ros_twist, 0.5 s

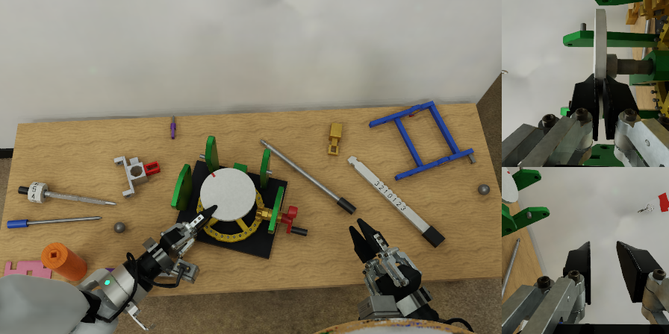R 341 -137 479, 90 44 0, 17 -34 92, 26. L 441 99 327, 64 -77 2, 2 -1 -100, 8. Camera 129 45 1214, 41 -3 -91, -6 -100 0

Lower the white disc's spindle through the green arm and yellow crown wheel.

right_twist: {linear: {x: 0.000, y: 0.000, z: 0.000}, angular: {x: 0.00, y: 0.00, z: 0.00}}
right_gripper: {position: 0.027}
left_twist: {linear: {x: 0.000, y: -0.002, z: -0.024}, angular: {x: 0.01, y: 0.00, z: 0.00}}
left_gripper: {position: 0.000}
